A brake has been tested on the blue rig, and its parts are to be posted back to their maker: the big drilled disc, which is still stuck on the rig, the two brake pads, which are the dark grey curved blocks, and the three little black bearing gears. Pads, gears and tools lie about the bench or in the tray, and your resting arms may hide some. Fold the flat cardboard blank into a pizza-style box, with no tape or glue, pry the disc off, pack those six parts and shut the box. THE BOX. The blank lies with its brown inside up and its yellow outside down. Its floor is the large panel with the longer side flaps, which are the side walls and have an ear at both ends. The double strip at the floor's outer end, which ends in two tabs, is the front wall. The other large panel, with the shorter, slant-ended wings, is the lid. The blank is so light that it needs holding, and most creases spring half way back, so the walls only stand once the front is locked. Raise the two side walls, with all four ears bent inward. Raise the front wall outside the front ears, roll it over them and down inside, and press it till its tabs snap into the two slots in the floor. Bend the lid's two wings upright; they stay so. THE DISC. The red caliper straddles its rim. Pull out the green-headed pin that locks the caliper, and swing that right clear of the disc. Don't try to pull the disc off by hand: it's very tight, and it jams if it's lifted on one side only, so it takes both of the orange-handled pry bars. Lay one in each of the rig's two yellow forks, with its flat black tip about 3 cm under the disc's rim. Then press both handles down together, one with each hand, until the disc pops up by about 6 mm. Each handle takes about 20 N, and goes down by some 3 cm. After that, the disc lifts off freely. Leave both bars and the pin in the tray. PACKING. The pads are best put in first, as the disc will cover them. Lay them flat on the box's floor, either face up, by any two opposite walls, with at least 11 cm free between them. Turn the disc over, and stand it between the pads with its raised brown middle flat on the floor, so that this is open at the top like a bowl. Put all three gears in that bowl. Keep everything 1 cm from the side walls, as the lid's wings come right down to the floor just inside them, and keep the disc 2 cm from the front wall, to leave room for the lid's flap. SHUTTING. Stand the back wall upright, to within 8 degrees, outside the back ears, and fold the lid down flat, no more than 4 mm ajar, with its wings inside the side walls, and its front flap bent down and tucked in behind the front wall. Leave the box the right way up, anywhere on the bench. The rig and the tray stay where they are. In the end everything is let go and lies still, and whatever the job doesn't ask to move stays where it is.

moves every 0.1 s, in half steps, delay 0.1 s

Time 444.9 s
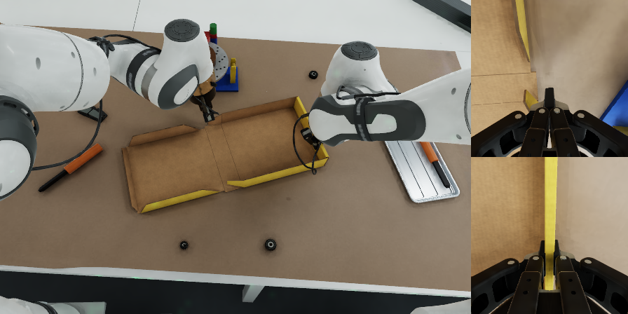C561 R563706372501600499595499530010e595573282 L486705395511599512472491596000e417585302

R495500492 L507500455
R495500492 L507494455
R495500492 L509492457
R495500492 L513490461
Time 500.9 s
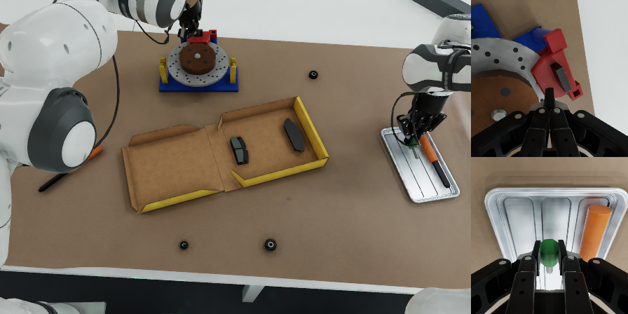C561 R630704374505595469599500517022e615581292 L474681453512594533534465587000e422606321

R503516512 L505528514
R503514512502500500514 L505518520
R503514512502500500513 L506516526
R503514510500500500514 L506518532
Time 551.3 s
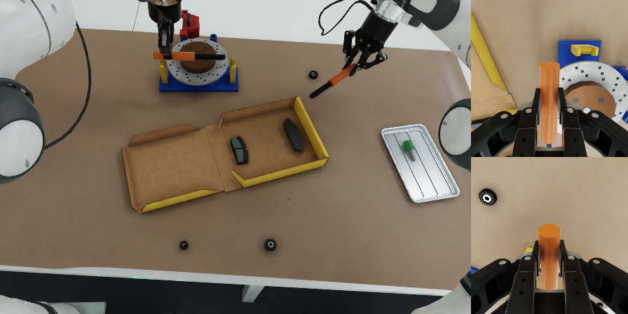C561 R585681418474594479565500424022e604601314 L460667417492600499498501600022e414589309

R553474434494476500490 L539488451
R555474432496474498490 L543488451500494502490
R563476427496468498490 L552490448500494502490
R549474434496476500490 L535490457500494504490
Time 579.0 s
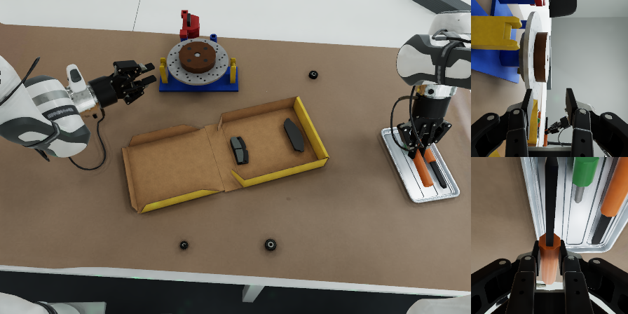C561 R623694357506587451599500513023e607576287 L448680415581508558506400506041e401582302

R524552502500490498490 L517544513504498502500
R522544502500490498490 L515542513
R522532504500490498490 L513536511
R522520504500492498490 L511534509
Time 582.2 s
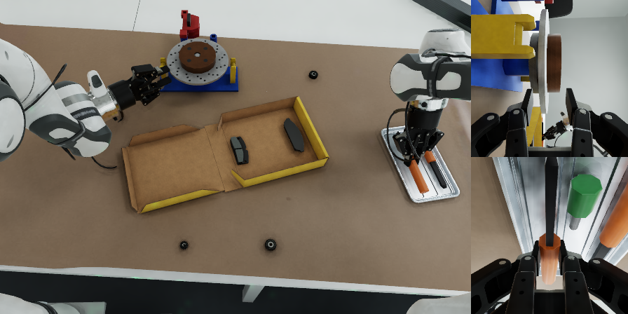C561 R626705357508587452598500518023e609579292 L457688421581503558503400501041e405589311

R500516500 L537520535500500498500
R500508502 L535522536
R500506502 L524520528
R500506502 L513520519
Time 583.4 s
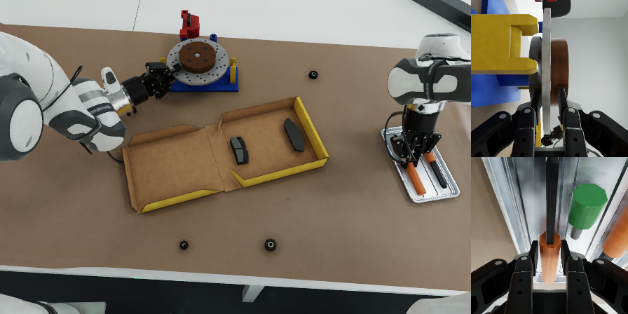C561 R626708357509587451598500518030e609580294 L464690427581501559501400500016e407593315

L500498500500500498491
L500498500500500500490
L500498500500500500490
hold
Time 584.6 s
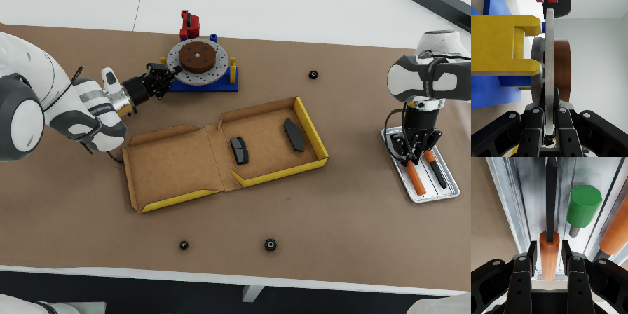C561 R627705359510587451598499518031e609580293 L464690427581501559501400501009e407594316

R490410503498502502500 L498484500509500487490
R482408501496502504500 L498476500511502489490
R476402504494504506500 L498470500513500489490
R476424502495504508500 L498468500513500489490
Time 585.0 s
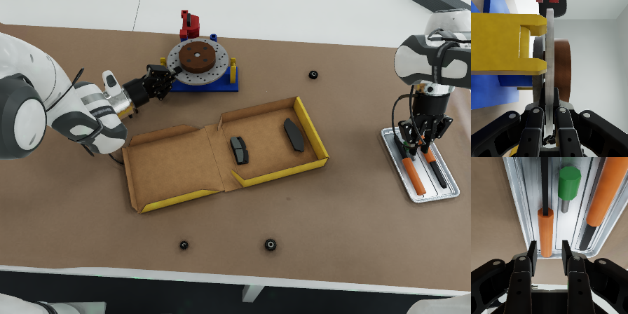C561 R627692361511586451599497517031e607578290 L464691427581497559497400500009e407595317

R456430507491510511518 L498460500513500489490
R441434510487514515518 L498452500513502489490
R425430517481520515517 L498444500513502489490
R437450520485516513500 L498446500511502491490
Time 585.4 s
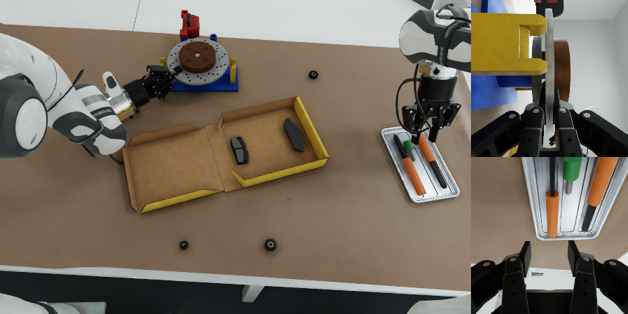C561 R622679361507584446599500512049e606578290 L464690427581495559495400498009e407596318

R428466527481520515500 L498438500511502491490
R418478530477526518500 L498428500511502491490
R416484530475526518500 L498422500511502491490
R410482536473528520500 L498410500511502491490
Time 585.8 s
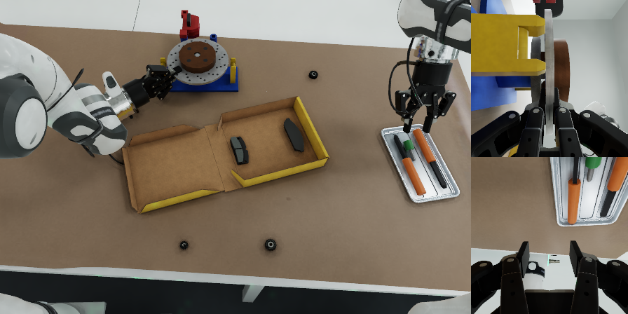C561 R614673363500580440600503504049e606580294 L464690427581495559495400498009e407596318

R405480541471530520500 L498396500511502491490
R410480538473528520500 L498390500511502491490
R411478540473528520500 L498380498509502491490
R407474541473528520500 L498376496509500491490
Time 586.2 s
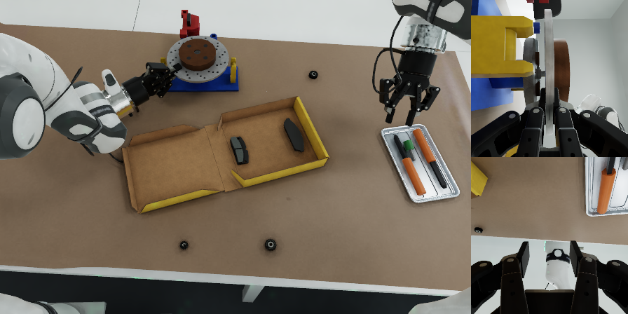C561 R602670367486571431599508489049e607589304 L464687427581494559495400497009e407595317

R414474536475526518500 L498382496507500491490
R410472538475528520500 L498386494507500491490
R409470541473528520500 L495396490505502492490
R416472538475526520500 L495414486504502494490
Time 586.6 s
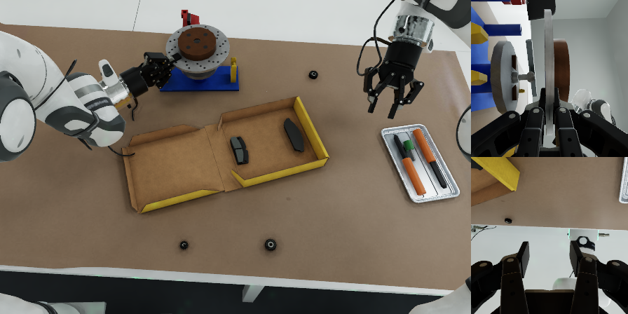C561 R590667371473561426596511474049e607598312 L464678429580492559494400495009e406591313

R416470538475526520500 L495430482502502494490
R413470540473528520500 L497442480502502494490
R420470536475526520500 L496448478502502494490
R418468536475526520500 L496450478502502494490
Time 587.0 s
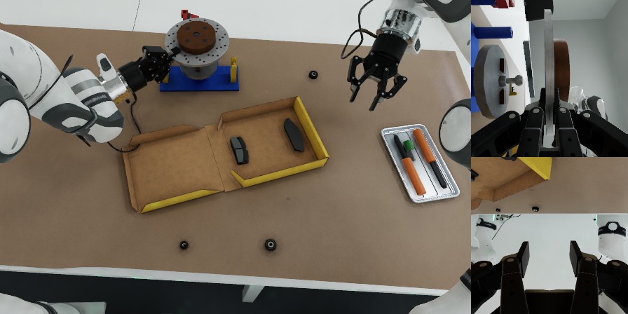C561 R578663375459550424591512459049e608607317 L464675430580491559493400495009e406590312

R416464536475528520500 L496450478504502494490
R424464533477526520500 L496448478504502494490
R422460534475526520500 L497450480504502496490
R418458536473528522500 L497456484504502496490
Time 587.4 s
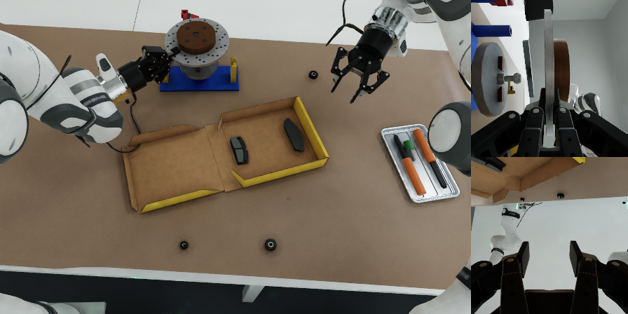C561 R565660379447539425584511446049e608614321 L464673429580491559493400495009e405589311

R424462535475528522500 L499470488
R423464540475530522500 L499486492
R419462540475532522500
R424462535475530522500 L500508502
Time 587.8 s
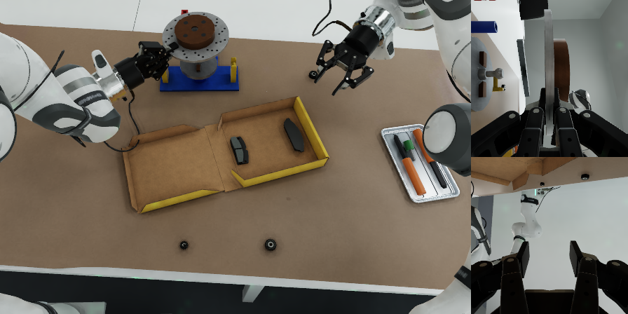C561 R554655383436527428576508436049e608617322 L464667426580489559491401494009e405585307

R426460533475530520500 L498510506
R434460531477528520500 L499508508
R440460528479528518500 L499508508
R450462524481526517500 L501508508
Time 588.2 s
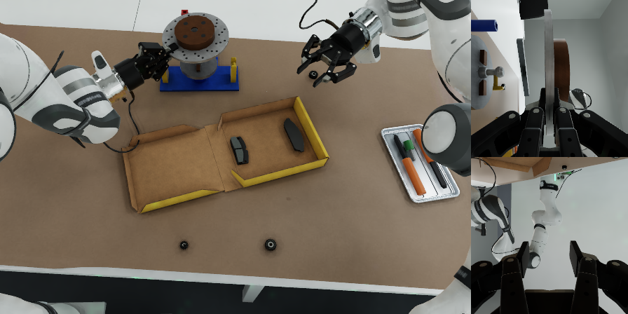C561 R543653387427515433568504427049e607617322 L464667426580489559491401494009e405585307

R467464514487520513500 L501508508
R475464512489518513500 L503506508
R479462512489516511500 L503504508
R477462514489516511500 L503502508
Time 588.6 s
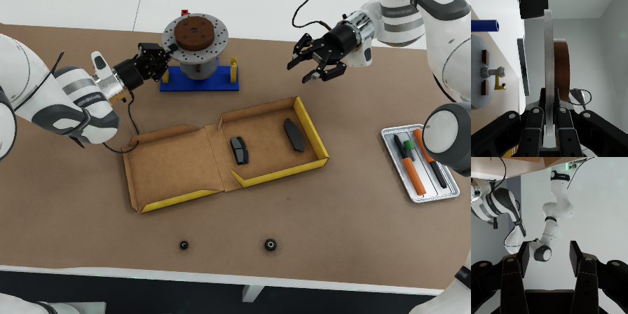C561 R537652389423509437563502422049e607616322 L464668426580489558491401494009e405586308

R479464512491516511500 L502500506
R479466512491516513500
R479468512491516513500
R481468511491516511500
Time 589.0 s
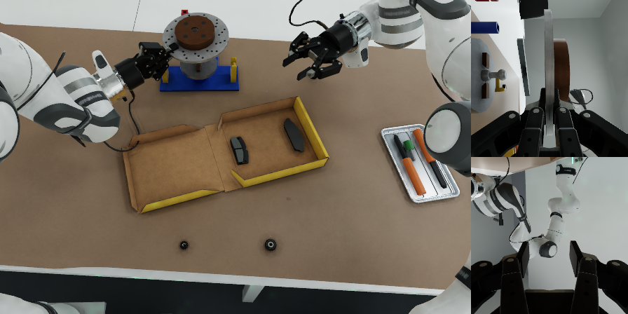C561 R534650390420506440560500420049e607615321 L464668427580489558491401493009e405587308

R485470511493514511500
R491470511495512508500
R497470508497512508500
R499472508497512508500
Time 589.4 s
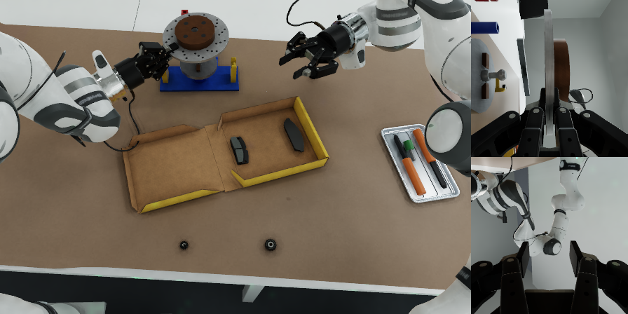C561 R532650391419504441559499419049e606614321 L464668427581489558491401493009e405587308

R499472508497510508500
R499472508497510508500
R500478504496508506500
R500488502496506504500
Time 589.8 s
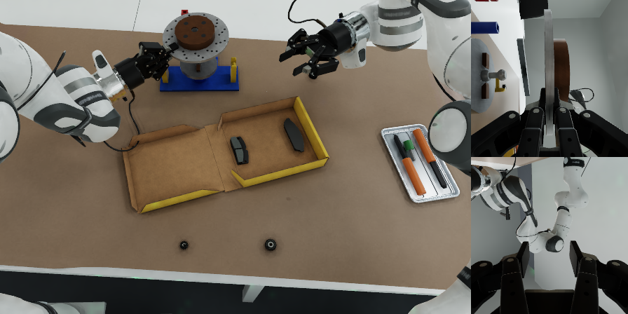C561 R532647392417502444556500417049e607613320 L464668427581489558491401493009e405587308

R500496498
hold
hold
hold
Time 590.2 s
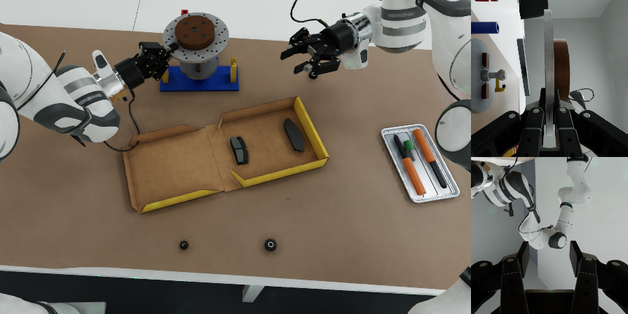C561 R532646392416500446554499416049e608611319 L464668427581489558491401493009e405587308

hold
hold
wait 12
L513482479493504513490
L527464460484506527490
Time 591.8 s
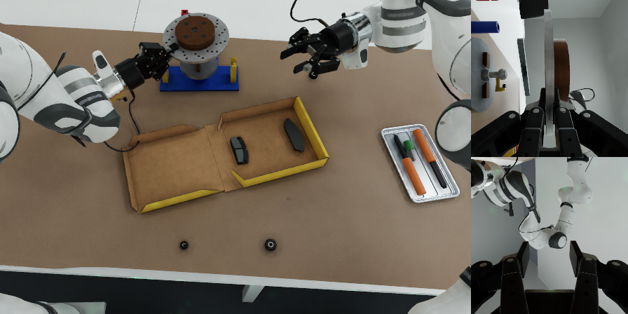C561 R532646392416500446554499416049e608611319 L464669427581489558491401494009e405586307

L538448441477508538490
L541428431473508542490
L541418423473508542490
L537422423473506542490
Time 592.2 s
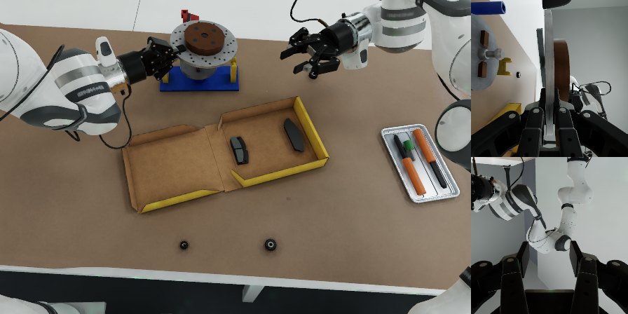C561 R532646392416500446554499416049e608611319 L471662419584514552513401506009e405578295

L535430425475506542490
L535436429475506542490
L535440433475506542490
L536438437475504542490
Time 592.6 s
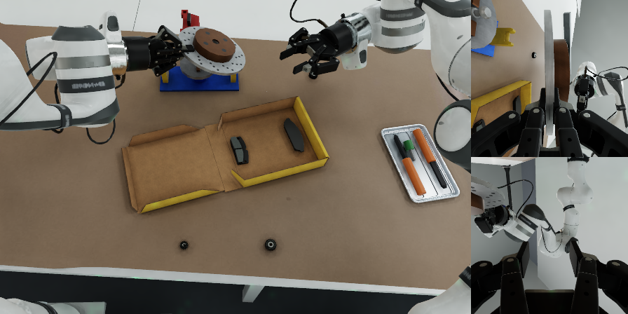C561 R532646392416500446554499416049e608611319 L477654408581537544534407516009e404571281

L536436441477504542490
L536432443479502542490
L533440450483504541490
L529446458489506543490
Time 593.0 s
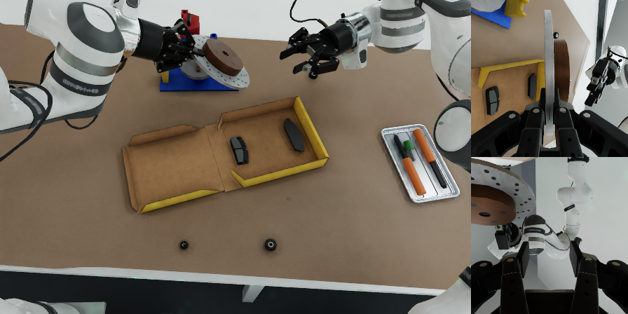C561 R532646392416500446554500416049e608611319 L483647397572562532556421526009e402569272

L530452466491510543490
L534456470491512541490
L536456475491514541490
L537456479493514541490
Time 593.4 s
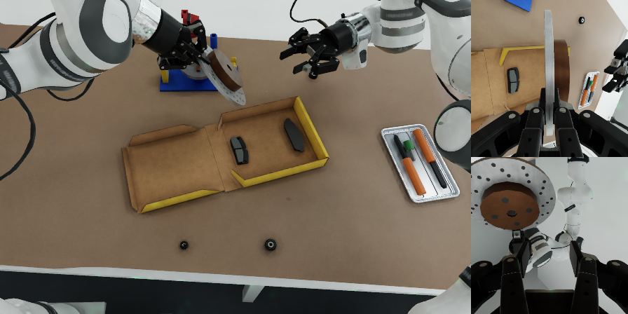C561 R532646392416500446554499416049e608611319 L486643387556580522575440527009e402568267

L539456481493514541490
L543456485493514541490
L547460489493516543490
L554464494491516541490
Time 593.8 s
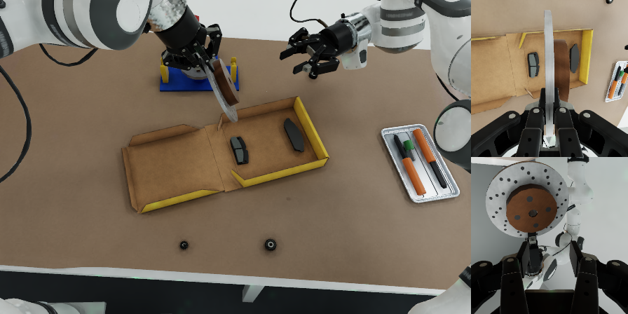C561 R532646392416500446554499416049e608611319 L488638378536592512590462523009e403568267

L551474512494512528490
L553480518496510524490
L549484519496510522490
L547484515496510522490
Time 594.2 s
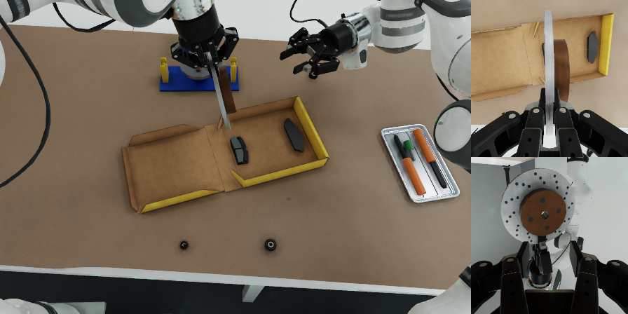C561 R532646392416500445555499416049e608611319 L491635372517598505597482517009e408570272

L545484517497508516490
L545484519499506512490
L541486519499506510490
L539486517499506512490
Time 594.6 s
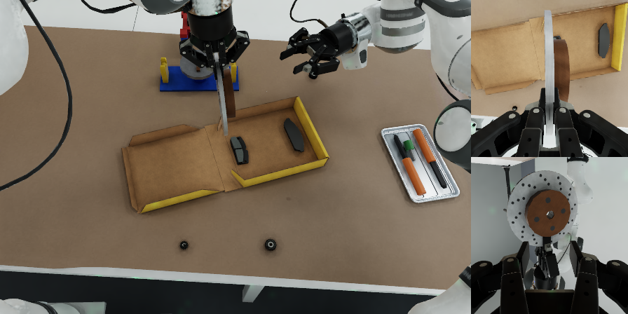C561 R532646392416500445555499416049e608611319 L493633370509600502599491514009e411571277

L539486515499506512490
L541486513499506512490
L541490517501504510490
L538492521502542504490
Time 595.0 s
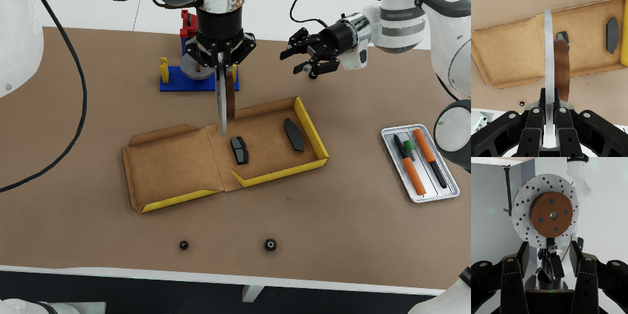C561 R532646392416500445555499416049e608611319 L494632368501600499599499511009e414572280

L534496526502578500490
L528498526502608498490
L524498528502622498490
L522496529502628498490
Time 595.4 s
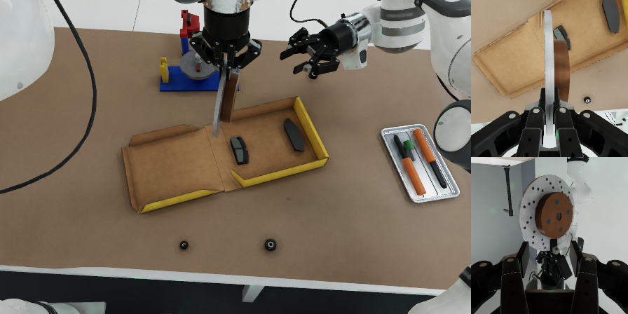C561 R532646392416500445555499416049e608611319 L496632368499600499597501474009e415573281

L522496529502630498490
L522496529502630496490
L522498527502630496490
L522498527500630496490
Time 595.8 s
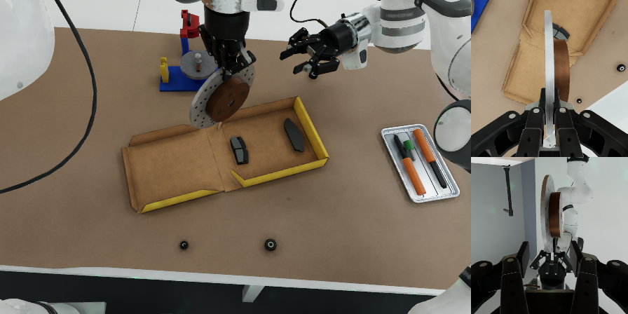C561 R532646392416500445555499416049e608611319 L496631368499600499561500421009e415573282

L522498527502630496490
L524498526502630496490
L524498528502630496490
L524498528502630496490
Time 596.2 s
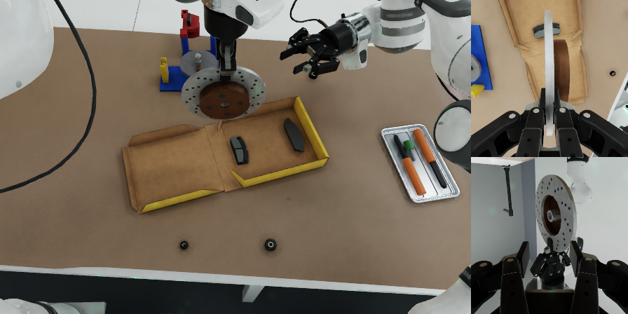C561 R532646392416500445555499416049e608611319 L496631368499600499499499400009e415573282

L522498529502630496490
L522498529502592496490
L522496529502554496490
L524496526502526496490
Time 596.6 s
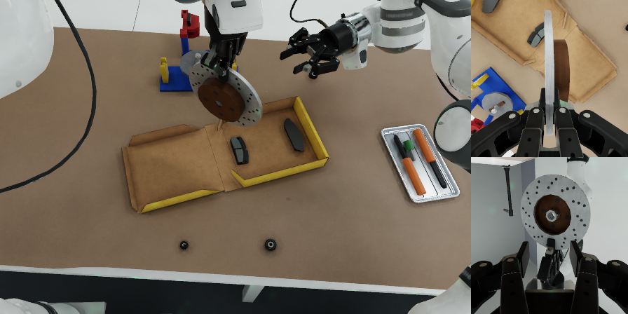C561 R532646392416500445555499416049e608611319 L496632368498600499446498416009e415574282

L524496526502514496490
L524496526502510496490
L522496529502508496490
L520496527500506496490
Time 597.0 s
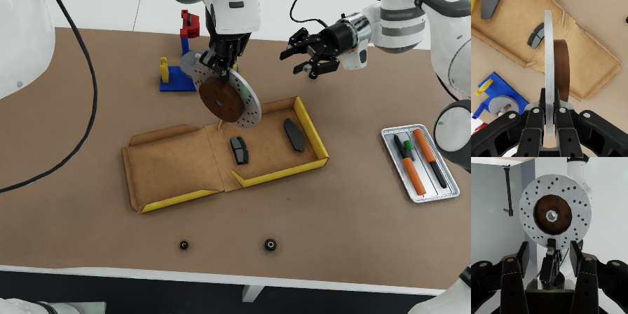C561 R532646392416500445555499416049e608611319 L497632368498600500440499420009e415574283

L516496523
L511494513
L504494506
L500494496
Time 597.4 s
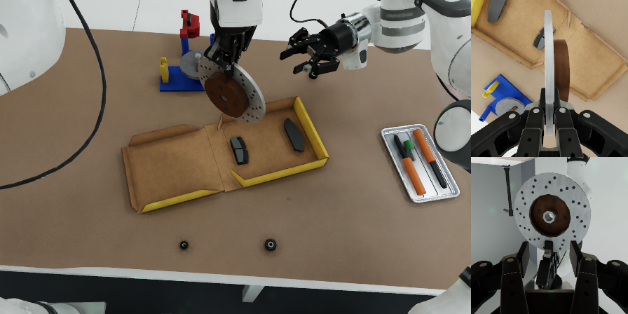C561 R532646392416500445555499416049e608611319 L499632372500600499438499421009e416576286

L497494492
L495496492
L496498494
L496500496
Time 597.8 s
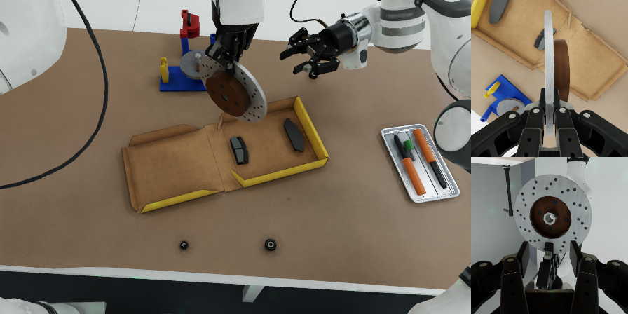C561 R532646392416500445555499416049e608611319 L500631372500600499438499422009e417576287

L496500496
L496500496502536500490
L496500496502576500490
L496500496502568500490
L494500496502540500490
L494500496502516500490
